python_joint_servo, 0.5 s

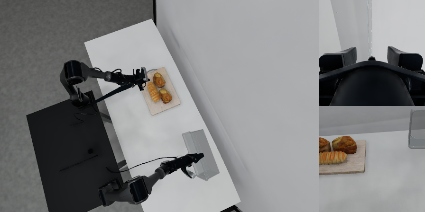R joints -5 130 -65 6 -47 87, 567 -324 182, 97 -8 -24, 24 -3 97, 52. L joints -7 110 -52 -24 -10 34, 459 261 164, 72 -3 -69, 18 97 15, 0. Camera 374 -150 1183, 8 20 -98, 92 -38 0
right.servo_j([-0.092, 2.278, -1.137, 0.111, -0.814, 1.525])
right.gripper.move(0.052)
left.servo_j([-0.122, 1.912, -0.903, -0.417, -0.174, 0.587])
left.gripper.move(0.000)

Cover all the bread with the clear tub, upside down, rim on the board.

right.servo_j([-0.096, 2.303, -1.182, 0.099, -0.780, 1.525])
right.gripper.move(0.051)
